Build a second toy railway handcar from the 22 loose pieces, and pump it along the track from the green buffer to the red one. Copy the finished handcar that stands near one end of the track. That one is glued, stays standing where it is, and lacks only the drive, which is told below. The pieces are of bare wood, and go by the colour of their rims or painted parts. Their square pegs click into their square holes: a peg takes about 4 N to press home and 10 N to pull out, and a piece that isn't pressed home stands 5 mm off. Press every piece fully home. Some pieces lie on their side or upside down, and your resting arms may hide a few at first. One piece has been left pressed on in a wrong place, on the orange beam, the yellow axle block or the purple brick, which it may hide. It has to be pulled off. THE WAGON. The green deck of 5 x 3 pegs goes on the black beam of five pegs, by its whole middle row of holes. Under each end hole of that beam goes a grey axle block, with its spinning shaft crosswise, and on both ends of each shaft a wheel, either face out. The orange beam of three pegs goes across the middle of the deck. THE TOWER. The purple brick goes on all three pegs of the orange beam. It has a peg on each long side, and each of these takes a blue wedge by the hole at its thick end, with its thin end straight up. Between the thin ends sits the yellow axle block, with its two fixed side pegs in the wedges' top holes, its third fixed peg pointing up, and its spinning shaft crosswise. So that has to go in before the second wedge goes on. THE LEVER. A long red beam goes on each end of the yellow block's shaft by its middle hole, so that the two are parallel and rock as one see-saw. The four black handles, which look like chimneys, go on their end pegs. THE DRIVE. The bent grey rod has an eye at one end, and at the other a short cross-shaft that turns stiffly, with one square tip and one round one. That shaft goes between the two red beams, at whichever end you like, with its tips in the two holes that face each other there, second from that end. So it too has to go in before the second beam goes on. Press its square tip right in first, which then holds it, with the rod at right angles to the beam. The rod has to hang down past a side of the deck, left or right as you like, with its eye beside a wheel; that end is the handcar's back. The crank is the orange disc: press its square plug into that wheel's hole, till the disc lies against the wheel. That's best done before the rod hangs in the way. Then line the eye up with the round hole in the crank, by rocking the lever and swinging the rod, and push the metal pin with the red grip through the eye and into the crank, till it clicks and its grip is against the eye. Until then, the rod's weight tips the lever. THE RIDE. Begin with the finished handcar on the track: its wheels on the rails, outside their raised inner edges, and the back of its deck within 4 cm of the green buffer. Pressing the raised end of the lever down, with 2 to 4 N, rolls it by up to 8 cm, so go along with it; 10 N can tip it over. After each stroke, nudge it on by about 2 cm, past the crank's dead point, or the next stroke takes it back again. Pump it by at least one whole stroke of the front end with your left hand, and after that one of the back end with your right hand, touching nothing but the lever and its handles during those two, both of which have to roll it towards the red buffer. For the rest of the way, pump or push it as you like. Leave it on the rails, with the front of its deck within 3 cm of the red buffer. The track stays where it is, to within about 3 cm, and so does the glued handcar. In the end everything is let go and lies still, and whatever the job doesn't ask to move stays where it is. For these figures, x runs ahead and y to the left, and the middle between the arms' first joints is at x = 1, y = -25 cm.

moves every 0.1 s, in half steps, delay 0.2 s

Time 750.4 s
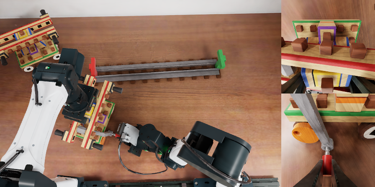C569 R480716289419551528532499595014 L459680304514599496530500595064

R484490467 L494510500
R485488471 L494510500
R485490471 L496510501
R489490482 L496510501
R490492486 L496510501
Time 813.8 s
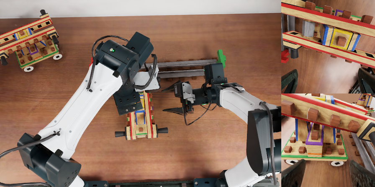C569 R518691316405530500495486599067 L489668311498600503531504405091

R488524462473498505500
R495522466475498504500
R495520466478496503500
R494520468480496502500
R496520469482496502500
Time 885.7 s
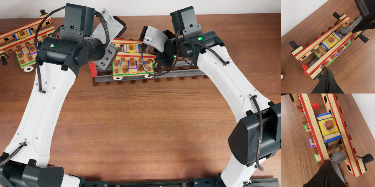C569 R508670352442574534532482593000 L480650344533579551578508438000

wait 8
R513470498 L486516510497512509500
R526444498 L474530521492524518500
R572420493504498499500 L462552529490534524500
R609398496514498503500 L460572535489542526500
R647416479516498501500 L476572521492536518500
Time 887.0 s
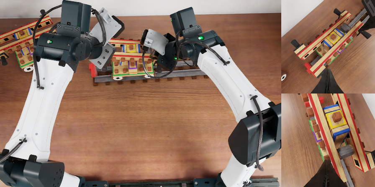C569 R511669348444578528530488595000 L476653346531583547573511432000

R652436466518496502500 L491560514496526511500
R640472439514492503500 L503536503499516504500
R628504424508490503500 L504534495495508502500
R603518424507490505500 L503530492493504502500
R582514429509488505500 L502526494494502500500
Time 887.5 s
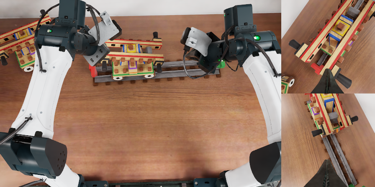C569 R543660338446577533535485593000 L472660349531586541561515423000

R555506441511490506500 L502524494494502500500
R539500454511490506500 L502524494492502499500
R520496473509492505500 L502520494494502500500
R510496489505494504500 L501516496
R503496497503496503500 L499514497
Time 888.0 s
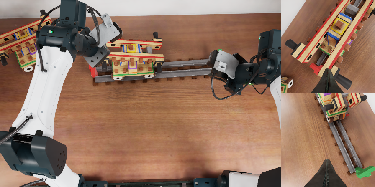C569 R555663326444576533532483593000 L473662349531586540561515422000

R504498499 L500508500
R504498499 L500506500
R504498499 L498504499
hold
hold
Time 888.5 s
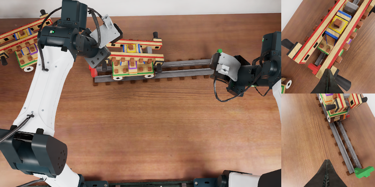C569 R556662326443575534531482593000 L473663349531587539560513421000

hold
hold
hold
R500502500500500500540 L499508502
R500500500500500500540 L499516502
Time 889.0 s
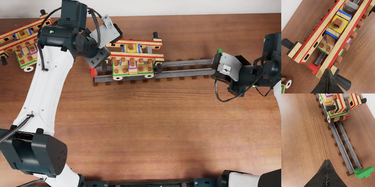C569 R556662326442574534531482593000 L472663349531587538560513421000

R500500500500500500540 L501520503
R500500500500500500540 L501518504
R500500500500500500540 L499512504502498501500
R500502500500500500526 L499508502
R500500500500500500511 L493506502501498503500
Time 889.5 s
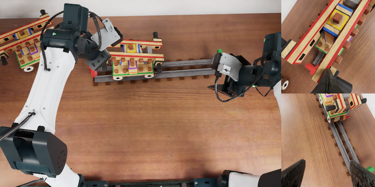C569 R556662326442574534531482593083 L472668348531588537560512421000

R502500501 L485508499
L480510497
L475512498
L472512496
L474512495
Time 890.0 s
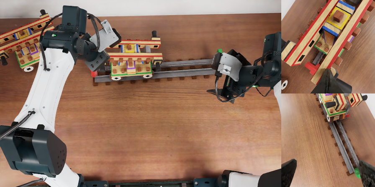C569 R556662326442574534531482593094 L470670348531588537561511422000

L474512495
L476512496
L479512495
L479512495
L480508495
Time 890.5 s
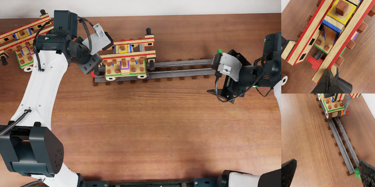C569 R556662325442574534531482593094 L463675348529589536562511422000

L481508493
L491502495
L491500495
L491500495
L489502494
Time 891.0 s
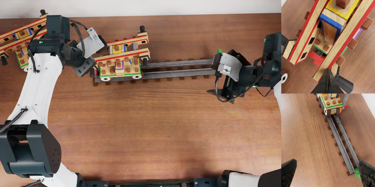C569 R556662325442574534531482593094 L459677348530588537562511422000

L487504495
L485504495
L487504495
L483504494
L480506495
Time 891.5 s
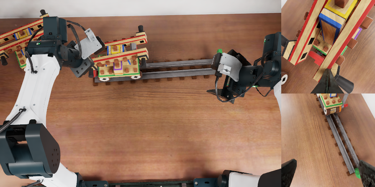C569 R556662325442574534531482593094 L458678348532587537561511421000

L483504494
L487502495
L489502496498498506500
L489502496498498506500
L489502496498498506500
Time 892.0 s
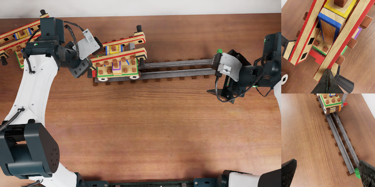C569 R556662325442574534531482593094 L457678348533587537560511421000

L489502496500498506500
L490502499500498506500
L493502495
L493502495
L494500498
L494500498
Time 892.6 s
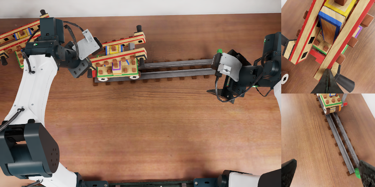C569 R556662325442574534531482593094 L456679347532587537560512421000

hold
hold
hold
hold
L504498499
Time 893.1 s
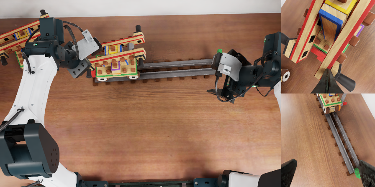C569 R556662325442574534531482593094 L455679347530588537561513421000

L504498499
L504498499
L504498499
L504498499
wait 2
L502494501
L500488500
L498466499
L496444499
L491416501506500500500
L487394508515500501500
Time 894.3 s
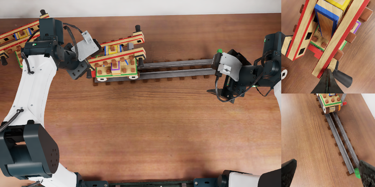C569 R556662326442574534531482593094 L455679343530590531561507421000

L489410519519500500500
L494434523521502501500
L499452521517502500500
L500458519515502499500
L499458521515502499500
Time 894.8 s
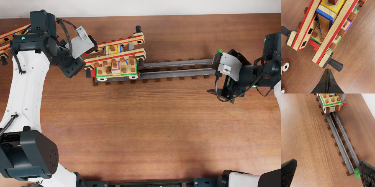C569 R556662326442574534531482593094 L453671342529591531561507421000

L499458521517502500500
L500466517513502498500
L503478510509502499500
L504486508507502498500
L505492504
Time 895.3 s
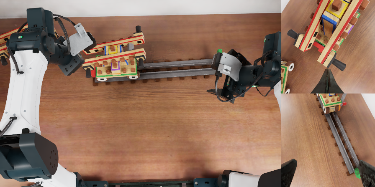C569 R556662326442574534531482593094 L452667344529589535561512421000

L504496501
hold
hold
hold
hold
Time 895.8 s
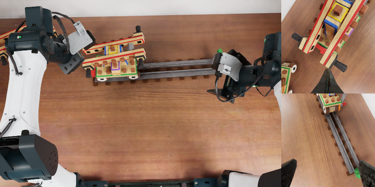C569 R556662326442574534531482593094 L453665344530588537560513421000

L501500479498500499540
L502500458498500499540
L503502429498500499540
L503508412496500501540
L502514414494500500540
L502518414492500499526
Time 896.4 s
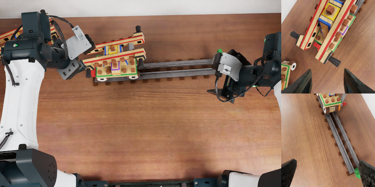C569 R556662326442574534531482593094 L453662336530587540560515422068

L502524414490500499511
L503524418488500498500
L503522431490500499500
L503524455490500499500
L503528461488500498500
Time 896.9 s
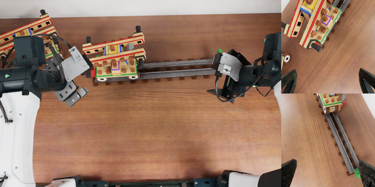C569 R556662326442574534531482593094 L454660321530586541560517422094

L501532462485500499500
L501530460485500499500
L501526466490500499500
L500526470490500499500
L500528470488500498500
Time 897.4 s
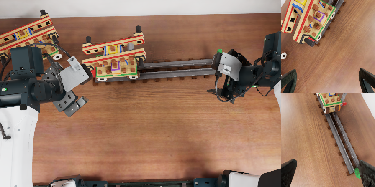C569 R556662326442574534531482593094 L454660315530586541560516422094

L502528471488500498500
L502528471488500498500
L502528475488500498500
L502528482487500500500
L503530486487500500500
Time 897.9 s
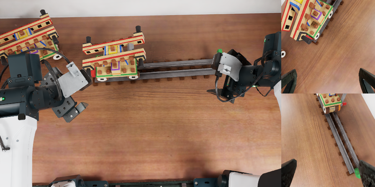C569 R556662326442574534531482593094 L454659311530586542560517422094

L502530488485500499500
L502530488485500499500
L502530488487500500500
L500526494490500499500
L499518496492500499500
L500510500
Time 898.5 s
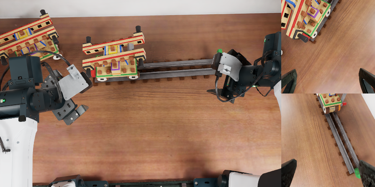C569 R556662326442574534531482593094 L454661309530587539560514421094

L500508500
L500504500
hold
hold
hold
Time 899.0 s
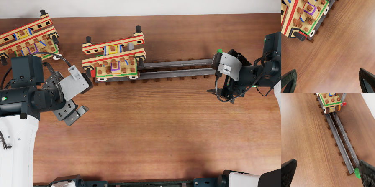C569 R556662326442574534531482593094 L454663309530588537560512421094

hold
hold
hold
hold
hold
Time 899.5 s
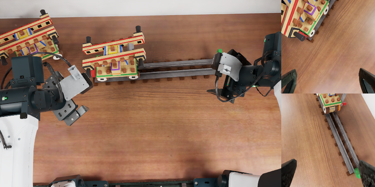C569 R556662326442574534531482593094 L454663309530588537560512421094

hold
hold
hold
hold
hold
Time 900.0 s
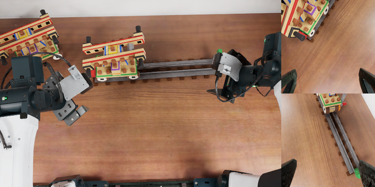C569 R556662326442574534531482593094 L454663309530588537560512421094

done
